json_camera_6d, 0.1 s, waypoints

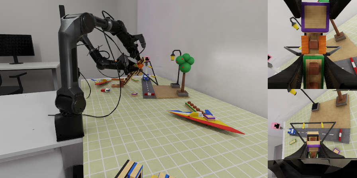R 26 -197 902, 48 47 74, 16 79 -60, 31. L 15 -144 969, 95 5 31, 16 78 -60, 31. Camera 319, 1 -96 -28
{"right": {"position": [0.026, -0.197, 0.902], "rotation": [0.862, -0.406, -0.304, 0.159, 0.786, -0.597], "gripper": 0.031}, "left": {"position": [0.015, -0.144, 0.969], "rotation": [0.276, -0.623, -0.732, 0.160, 0.781, -0.604], "gripper": 0.031}}

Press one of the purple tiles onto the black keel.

{"right": {"position": [0.027, -0.197, 0.903], "rotation": [0.861, -0.406, -0.306, 0.158, 0.786, -0.598], "gripper": 0.000}, "left": {"position": [0.015, -0.144, 0.969], "rotation": [0.274, -0.618, -0.737, 0.155, 0.784, -0.601], "gripper": 0.000}}
